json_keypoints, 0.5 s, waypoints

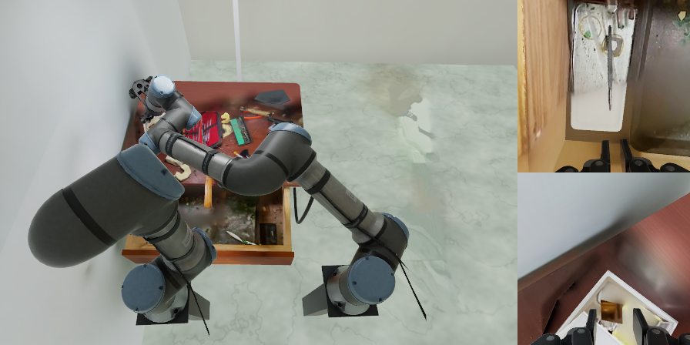R 684 421 86, 31 42 -85, 81 -59 0, 36. L 265 388 -44, -16 -2 -99, 8 -100 1, 13. Camera -112 18 1021, 49 -3 -87, -4 -100 2
{"right": {"points": [647.1, 370.4, 188.3, 661.5, 437.8, 86.1, 706.9, 404.9, 86.1]}, "left": {"points": [284.7, 390.1, 74.4, 266.5, 371.2, -43.9, 263.7, 404.3, -44.1]}}

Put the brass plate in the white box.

{"right": {"points": [644.1, 366.0, 212.9, 658.5, 433.5, 110.8, 703.9, 400.6, 110.8]}, "left": {"points": [283.1, 388.5, 111.4, 265.0, 369.8, -6.8, 262.2, 402.5, -7.0]}}
